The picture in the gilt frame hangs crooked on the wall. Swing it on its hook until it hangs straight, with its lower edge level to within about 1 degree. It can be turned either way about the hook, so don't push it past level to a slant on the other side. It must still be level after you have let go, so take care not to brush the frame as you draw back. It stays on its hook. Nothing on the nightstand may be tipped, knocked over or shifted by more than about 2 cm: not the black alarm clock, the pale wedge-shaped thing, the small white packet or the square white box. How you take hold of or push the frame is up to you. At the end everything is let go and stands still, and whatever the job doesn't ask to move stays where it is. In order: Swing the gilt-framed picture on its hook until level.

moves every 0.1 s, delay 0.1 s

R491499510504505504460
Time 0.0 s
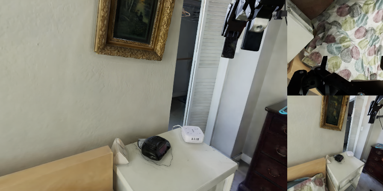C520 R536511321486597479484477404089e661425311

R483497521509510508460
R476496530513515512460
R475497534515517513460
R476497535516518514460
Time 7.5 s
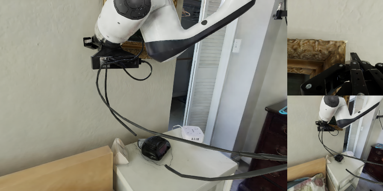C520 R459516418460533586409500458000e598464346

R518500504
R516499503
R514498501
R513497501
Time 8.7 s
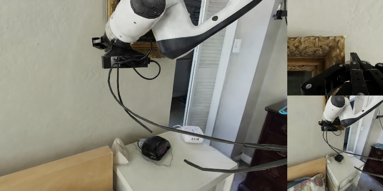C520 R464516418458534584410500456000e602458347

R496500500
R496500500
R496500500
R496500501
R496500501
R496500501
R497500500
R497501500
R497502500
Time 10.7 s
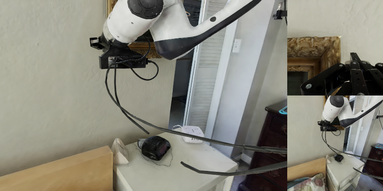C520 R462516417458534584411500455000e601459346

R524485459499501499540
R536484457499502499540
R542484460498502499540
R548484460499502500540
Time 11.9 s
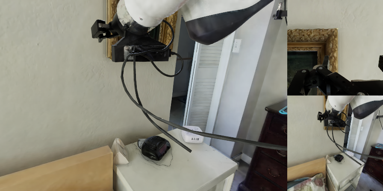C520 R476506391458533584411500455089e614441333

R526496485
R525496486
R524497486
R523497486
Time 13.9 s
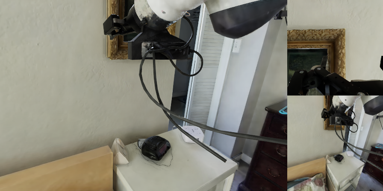C520 R485504385459534585410500457089e621436328

R496501500
R496501500
R496501500
R496501500
R496501501
R496501501
R496501501
R497501501
R497501500
R498500500
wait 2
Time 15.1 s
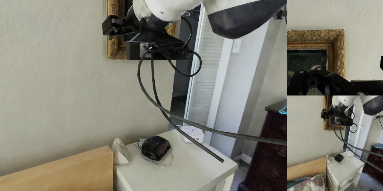C520 R484504385459534585410499457089e620436329

hold
hold
hold
hold
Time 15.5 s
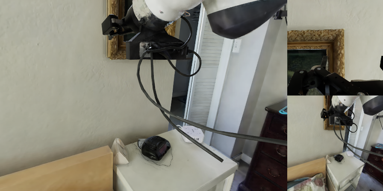C520 R484504385459534585410499457089e620436329

done
